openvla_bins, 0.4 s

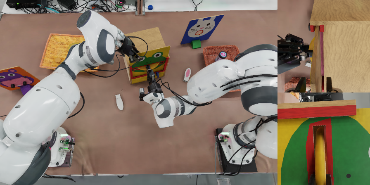R 55 -140 961, -25 -91 35, 0 -36 -93, 15. L -1 -190 841, 51 17 84, -26 -90 34, 30. Camera 1034, -1 -35 -94

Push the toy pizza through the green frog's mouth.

128 128 128 128 128 128 1 128 128 128 128 128 128 91
